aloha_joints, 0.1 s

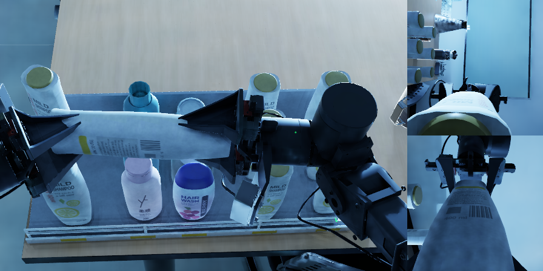R joints 21 89 68 24 -65 -89, 332 -5 337, 5 100 0, 0 0 100, 59. L joints -7 72 53 17 56 -87, 335 126 337, 48 -88 0, -1 0 100, 49. Camera 5 1 872, 52 -4 -85, -1 -100 4
[-0.116, 1.248, 0.933, 0.304, 0.970, -1.520, 0.58, 0.362, 1.560, 1.186, 0.426, -1.140, -1.560, 0.69]

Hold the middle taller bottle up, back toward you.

[-0.117, 1.251, 0.922, 0.303, 0.953, -1.523, 0.09, 0.360, 1.557, 1.181, 0.436, -1.149, -1.559, 0.21]
